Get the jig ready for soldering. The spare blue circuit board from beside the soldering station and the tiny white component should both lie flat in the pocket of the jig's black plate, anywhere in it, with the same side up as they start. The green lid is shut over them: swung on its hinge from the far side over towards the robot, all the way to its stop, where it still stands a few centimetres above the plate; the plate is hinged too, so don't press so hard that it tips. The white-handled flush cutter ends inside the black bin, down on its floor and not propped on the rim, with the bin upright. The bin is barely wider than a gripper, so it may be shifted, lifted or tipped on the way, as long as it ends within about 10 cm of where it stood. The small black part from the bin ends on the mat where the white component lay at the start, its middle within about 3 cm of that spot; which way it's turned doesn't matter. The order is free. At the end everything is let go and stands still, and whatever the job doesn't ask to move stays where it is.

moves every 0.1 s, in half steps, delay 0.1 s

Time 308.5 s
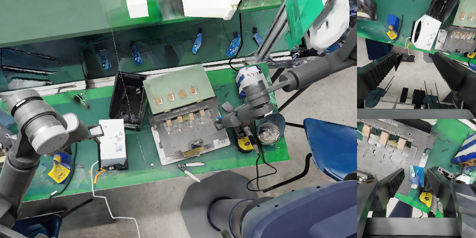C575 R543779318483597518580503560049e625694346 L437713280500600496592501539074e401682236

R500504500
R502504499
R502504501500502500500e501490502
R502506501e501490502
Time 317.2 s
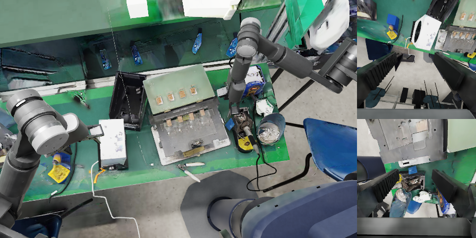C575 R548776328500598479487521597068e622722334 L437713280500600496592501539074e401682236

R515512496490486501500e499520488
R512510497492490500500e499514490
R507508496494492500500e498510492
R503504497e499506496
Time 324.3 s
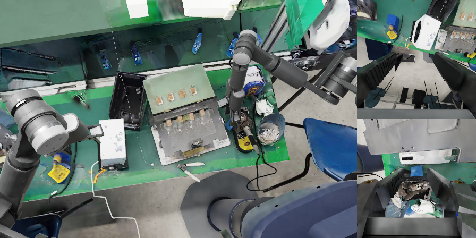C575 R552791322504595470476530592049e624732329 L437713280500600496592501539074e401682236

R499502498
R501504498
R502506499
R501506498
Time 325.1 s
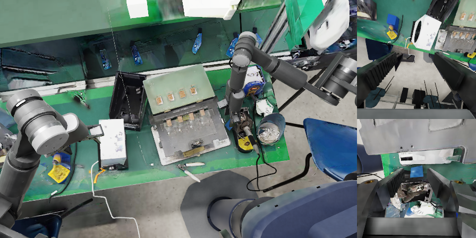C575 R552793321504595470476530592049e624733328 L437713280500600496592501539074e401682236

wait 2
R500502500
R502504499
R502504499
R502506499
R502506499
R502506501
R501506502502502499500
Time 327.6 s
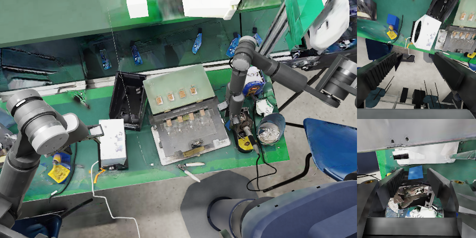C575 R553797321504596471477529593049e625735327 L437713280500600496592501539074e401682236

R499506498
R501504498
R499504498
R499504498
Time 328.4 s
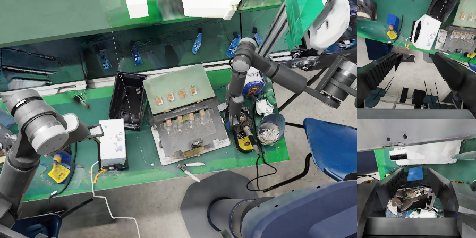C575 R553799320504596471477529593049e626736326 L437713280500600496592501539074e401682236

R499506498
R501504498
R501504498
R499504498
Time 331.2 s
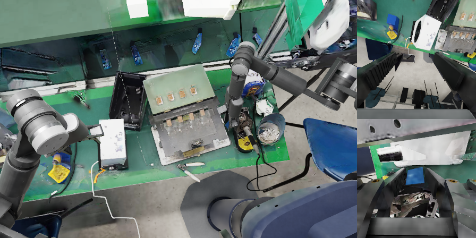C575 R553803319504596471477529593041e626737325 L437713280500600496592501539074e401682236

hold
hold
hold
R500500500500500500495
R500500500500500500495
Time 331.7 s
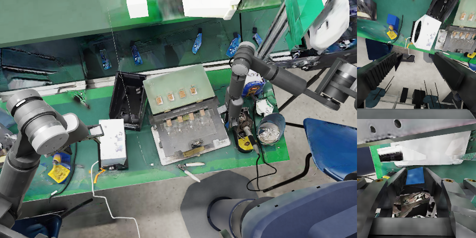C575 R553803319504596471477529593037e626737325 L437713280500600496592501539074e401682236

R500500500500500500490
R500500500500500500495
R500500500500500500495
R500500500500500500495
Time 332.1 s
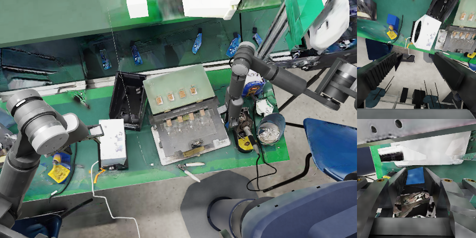C575 R553803319504596471477529593036e626737325 L437713280500600496592501539074e401682236

R500500500500500500505
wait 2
R499492502
R499486504
R496474509
R495464512
R491436519
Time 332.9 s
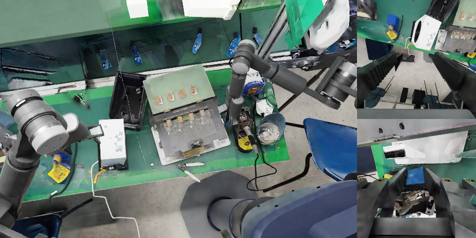C575 R553800320504595471477530593036e626735326 L437713280500600496592501539074e401682236

R491412526500502500500
R493400510500512500500
R500402494501520502500
R499404482501522502500
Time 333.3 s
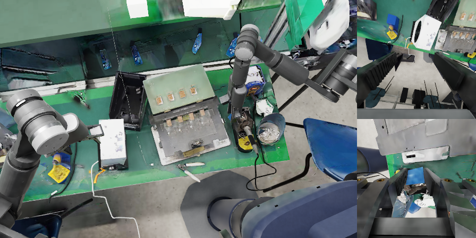C575 R553782322503595470483530594036e623729330 L437713280500600496592501539074e401682236

R497402476498526501500
R487402477499526502500
R481400476501528502500
R478420481501522502500
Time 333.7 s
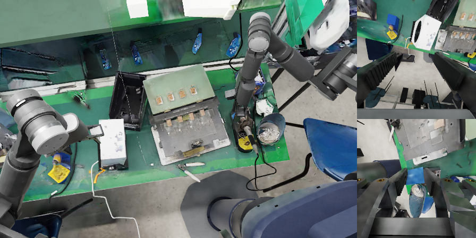C575 R552762317497595469503531595036e620726331 L437713280500600496592501539074e401682236

R477434486499514502500
R488466493499506502500
R495490497
hold
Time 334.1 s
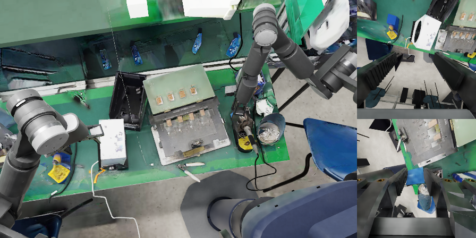C575 R549751315493595469511532594036e614722330 L437713280500600496592501539074e401682236

hold
hold
R498502499500504500500e500500500
R488506495496510499500e502504499
R478512488492516500500e504508499
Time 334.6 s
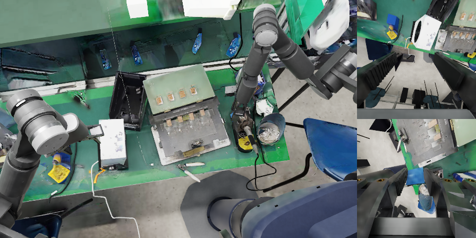C575 R548751315492595468513532594036e615723330 L437713280500600496592501539074e401682236

R469516480486524502500e510514497
R461522474482532501500e513518496
R455524474477538498500e515520496
R449524469472542496500e517522495
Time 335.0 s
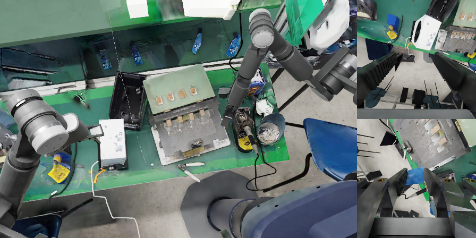C575 R540754310483590460531543584036e617725329 L437713280500600496592501539074e401682236

R447524467469546494500e519524494
R446522470465550494500e523526493
R447518474462552490500e523528493
R445518476459552489500e522526491
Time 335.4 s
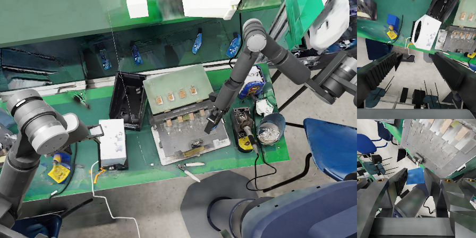C575 R527757303469579447560560554036e620730328 L437713280500600496592501539074e401682236

R447514482459550487500e522526491
R449514490458550485500e521524492
R453512495461546486500e521522492
R460512499463540486500e519520493
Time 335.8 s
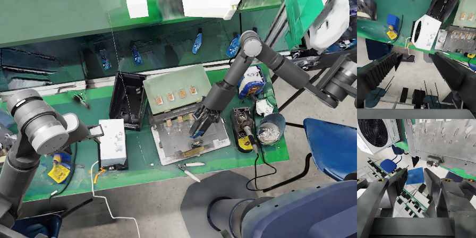C575 R515759300453564439578563507036e625735327 L437713280500600496592501539074e401682236

R466510506467534487500e515516494
R474508505472528489500e513512494
R483506505479520492500e509510495
R493508504488510495500e505506496
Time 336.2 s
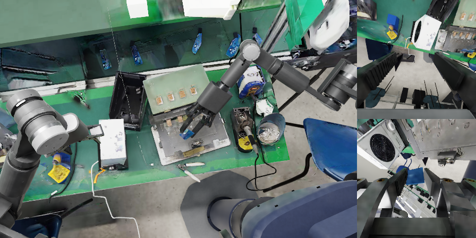C575 R508760300443554438580553473036e628738325 L437713280500600496592501539074e401682236

R496502501e502502499
hold
hold
hold
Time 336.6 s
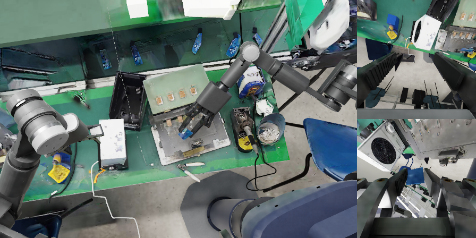C575 R507761301442552437580551469036e629739325 L437713280500600496592501539074e401682236

hold
R501504502498504499500e506504498
R502512508493514496500e521518492
R506522515483526492500e543536483
R514530521474536491500e563550473
R524538524468542490500e579560463
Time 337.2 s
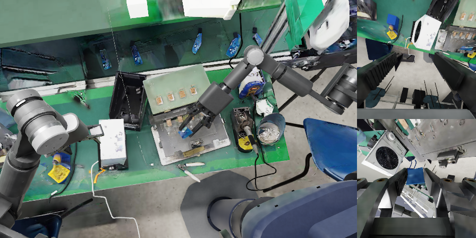C575 R507764303435549442576544453036e635744322 L437713280500600496592501539074e401682236

R533542526466546489500e589562455
R542544523463548488500e596558449
R547540520464544490500e595550447
R551536517464540492500e591540447
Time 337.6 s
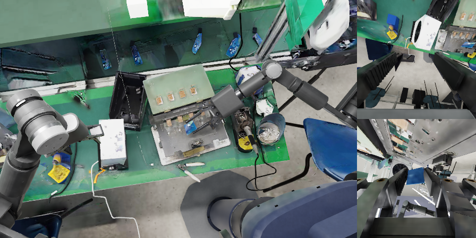C575 R512770308422541453559525423036e650755315 L437713280500600496592501539074e401682236

R545528512469532492500e576528453
R537524506477524494500e558520462
R525514501487514498500e539512476
R512508499496504499500e518504491
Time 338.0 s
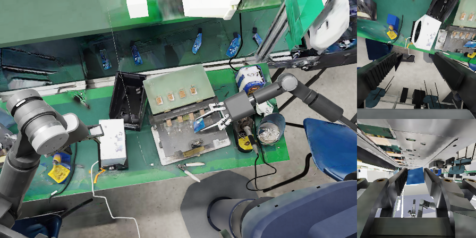C575 R521775311413536466537502407036e666761305 L437713280500600496592501539074e401682236

R502504499
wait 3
R502500499
R502502499
R501504498
R501504498
R501504498
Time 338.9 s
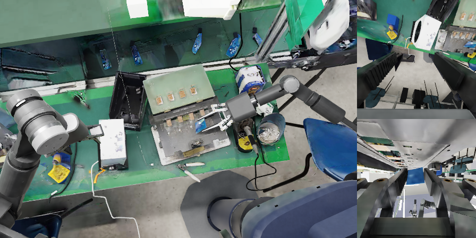C575 R522776311413536467536500407036e668762304 L437713280500600496592501539074e401682236

R501504498
R503504497
R503502497
R501504498
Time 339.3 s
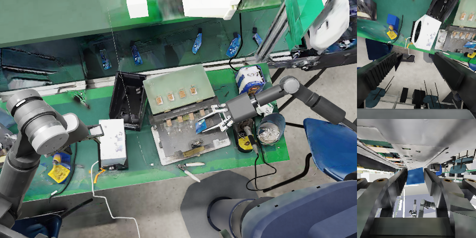C575 R522777311413536467536500407036e668762304 L437713280500600496592501539074e401682236

R500504500
R500506500
R500506500
R500504500
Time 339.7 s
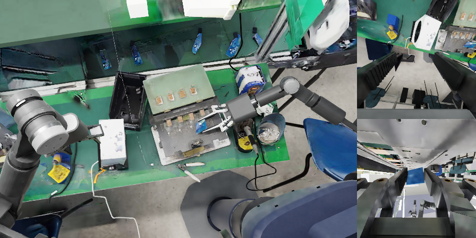C575 R523777311413536467536501407036e668762303 L437713280500600496592501539074e401682236

R502504499
R502506499e507496504
R499506498e508496506
R501508498
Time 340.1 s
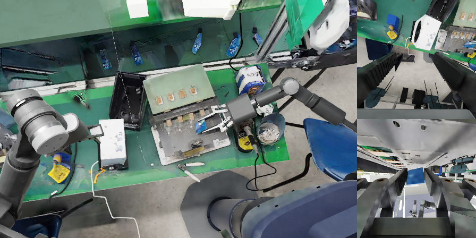C575 R522778311413535467536500407036e669762303 L437713280500600496592501539074e401682236

R502504499
R502504499
R500506500
R500506500
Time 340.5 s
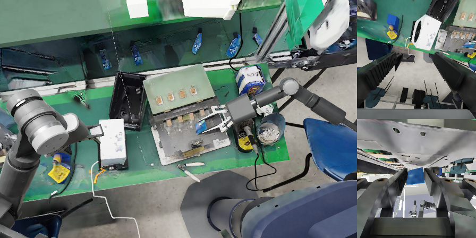C575 R522779311413535467536501407036e669762304 L437713280500600496592501539074e401682236

R500504500
R500500500
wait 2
R502498499
R504498499
hold
R502500501500500500514
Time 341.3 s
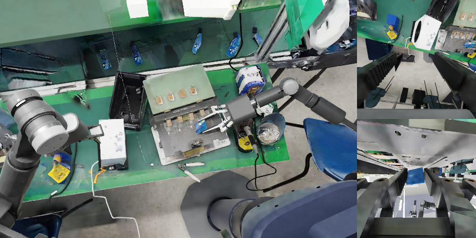C575 R523779311413535467536501407036e669762304 L437713280500600496592501539074e401682236

hold
R500500500500500500496
R500500500500500500491
R500500500500500500492
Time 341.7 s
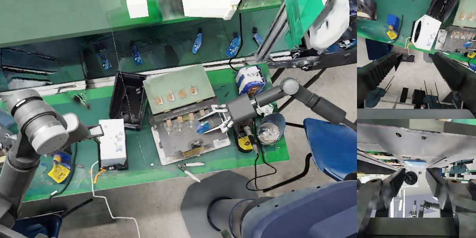C575 R523779311413535467536501407039e669762304 L437713280500600496592501539074e401682236

hold
hold
hold
R500498500500500500507
R500500500500500500507
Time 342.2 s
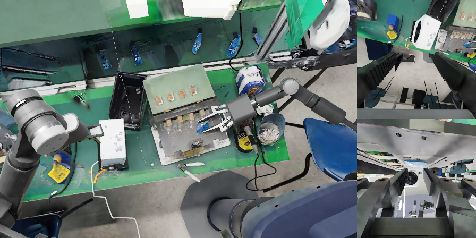C575 R523779311413535467536501407035e669762304 L437713280500600496592501539074e401682236

R500500500500500500506
hold
hold
hold
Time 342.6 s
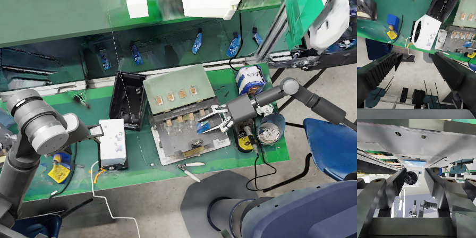C575 R523779311413535467536501407039e669762304 L437713280500600496592501539074e401682236

hold
R500500500500500500508
R500500500500500500508
R500500500500500500506
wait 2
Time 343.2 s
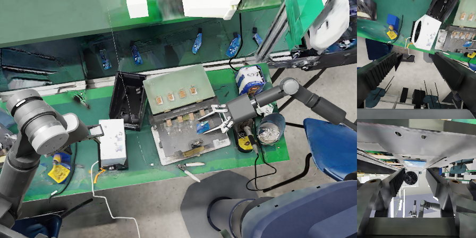C575 R523779311413535467536501407045e669762304 L437713280500600496592501539074e401682236

hold
R500500500500500500509
R500500500500500500509
R500500500500500500507
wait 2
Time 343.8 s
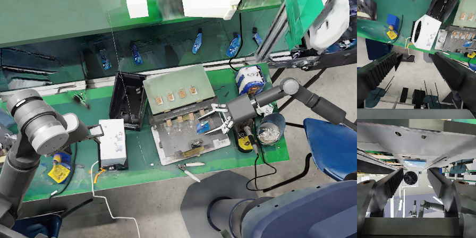C575 R523779311413535467536501407052e669762304 L437713280500600496592501539074e401682236

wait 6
R501486502
R501472502
R517458508501500502500
R533448513502500506500
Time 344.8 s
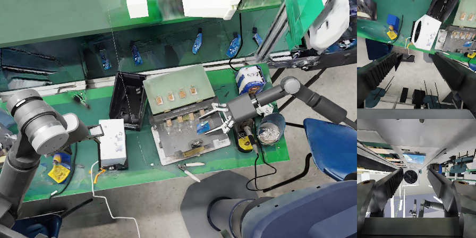C575 R523775311413535466536500407052e671761305 L437713280500600496592501539074e401682236

R557446523500498508500
R572450527499498511500
R580452531501500512500
R585454527501498510500
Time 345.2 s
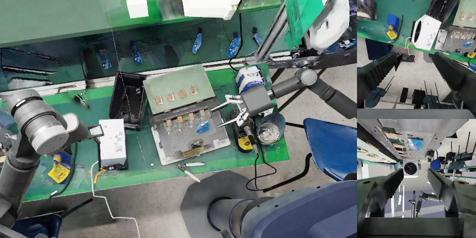C575 R535763315411528465537503407052e680758307 L437713280500600496592501539074e401682236

R583456526501498510500e572474504
R583452528501500510500
R584452526500500508500
R581454522501498510500
